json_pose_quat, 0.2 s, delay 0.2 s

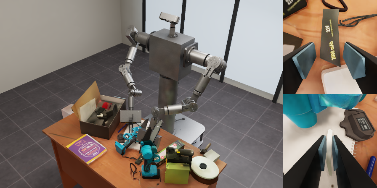R 495 43 34, 48 42 -77, 66 -75 0, 10. L 585 252 26, 47 7 -88, 17 -99 2, 49. Camera 1501 1045 1330, -62 -55 -56, -67 75 0
{"right": {"position": [0.495, 0.043, 0.034], "rotation": [0.120, -0.880, -0.331, -0.318], "gripper": 0.010}, "left": {"position": [0.585, 0.252, 0.026], "rotation": [0.012, -0.966, -0.085, -0.245], "gripper": 0.049}}

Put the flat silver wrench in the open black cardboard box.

{"right": {"position": [0.481, 0.017, 0.096], "rotation": [0.116, -0.884, -0.323, -0.318], "gripper": 0.000}, "left": {"position": [0.568, 0.247, 0.052], "rotation": [-0.019, -0.966, 0.069, -0.250], "gripper": 0.030}}
